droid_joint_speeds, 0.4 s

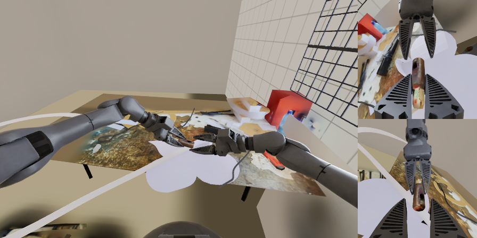R joints -51 -53 -33 -93 20 8 42, 444 -56 126, 43 83 -37, 87 -26 42, 61. L joints 14 44 62 -79 -8 -8 -57, 469 7 117, 19 -69 -70, -83 27 -49, 33. Base. Camera -119 26 599, 86 0 -50, 0 -100 1

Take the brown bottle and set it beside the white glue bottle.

[-0.04, -0.07, 0.04, -0.07, 0.04, -0.01, 0.00, 0.48, 0.00, -0.03, 0.01, 0.11, 0.01, -0.08, 0.00, 1.00, 0.000, 0.000, 0.000]
